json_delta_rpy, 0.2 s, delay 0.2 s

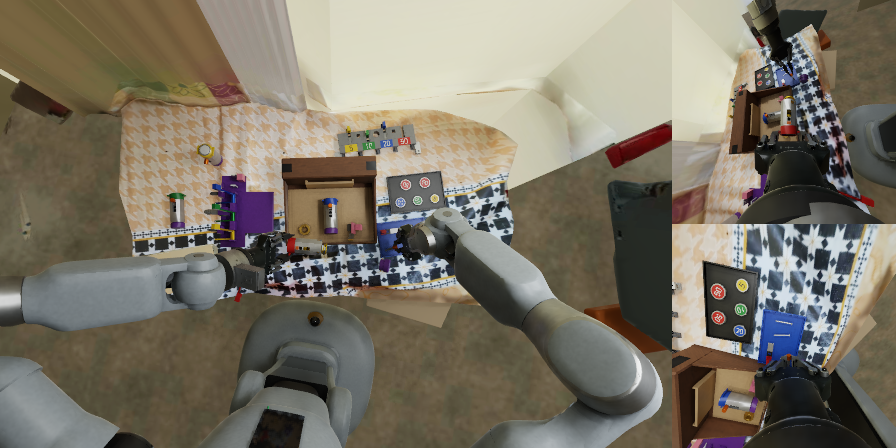R 441 -197 40, -9 17 -98, -88 -47 0, 10. L 392 78 145, 35 -43 -83, -93 -10 -34, 46. Camera 364 -40 1082, 10 2 -99, 18 -98 0

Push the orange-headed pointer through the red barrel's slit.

{"right": {"position": {"x": -4.8, "y": 14.8, "z": 42.8}, "rotation": {"roll": 7.2, "pitch": 4.1, "yaw": -11.3}, "grip": 0.00}, "left": {"grip": 0.00}}
